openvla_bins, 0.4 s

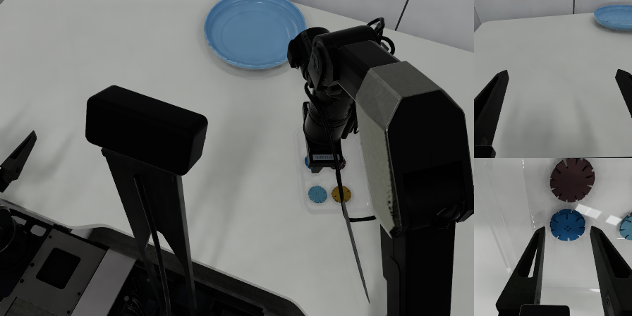R 126 -2 766, -1 48 88, 2 88 -48, 41. L -343 -45 682, 40 -78 47, 91 38 -14, 97. Camera 690, 0 -49 -87

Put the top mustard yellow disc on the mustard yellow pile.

134 120 102 128 128 128 109 128 128 128 128 128 128 255
